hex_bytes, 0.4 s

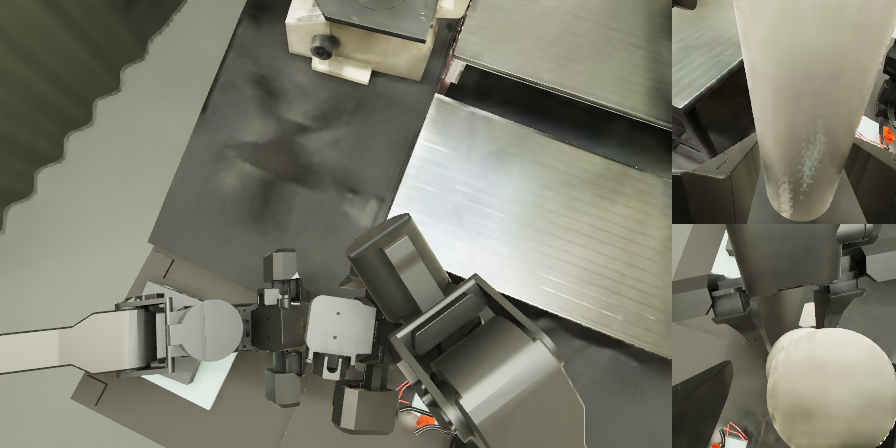R 8 487 -20, -45 89 4, 14 3 99, 86. L -4 565 -18, 90 43 5, 5 0 -100, 41. Camera 752, 0 98 20, 100 0 0

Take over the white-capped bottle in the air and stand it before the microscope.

4BC7D64EE4CC90FD8000D8048007FF800800800FFF
